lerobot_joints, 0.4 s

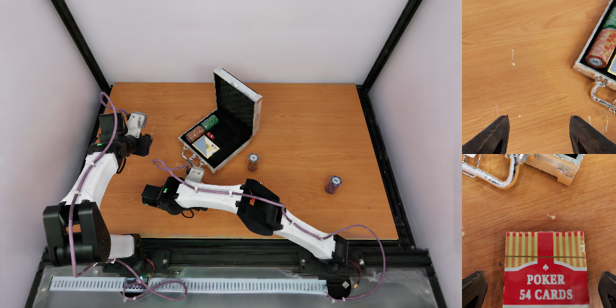R joints 75 146 126 -72 37 94, 229 131 33, 57 -19 -80, -32 -95 0, 84. L joints 6 76 52 -23 12 15, 367 306 153, 68 -15 -72, -23 -97 -2, 46. Camera -178 1 952, 52 1 -85, 0 -100 -1
{"right_j1.pos": 74.7, "right_j2.pos": 145.9, "right_j3.pos": 125.8, "right_j4.pos": -71.9, "right_j5.pos": 37.4, "right_j6.pos": 93.6, "right_grip.pos": 95, "left_j1.pos": 6.4, "left_j2.pos": 76.2, "left_j3.pos": 51.5, "left_j4.pos": -23.2, "left_j5.pos": 12.4, "left_j6.pos": 15.0, "left_grip.pos": 52}

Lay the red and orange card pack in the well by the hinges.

{"right_j1.pos": 75.4, "right_j2.pos": 146.6, "right_j3.pos": 125.0, "right_j4.pos": -71.8, "right_j5.pos": 39.3, "right_j6.pos": 93.9, "right_grip.pos": 96, "left_j1.pos": 6.4, "left_j2.pos": 76.2, "left_j3.pos": 51.5, "left_j4.pos": -23.2, "left_j5.pos": 12.4, "left_j6.pos": 15.0, "left_grip.pos": 52}
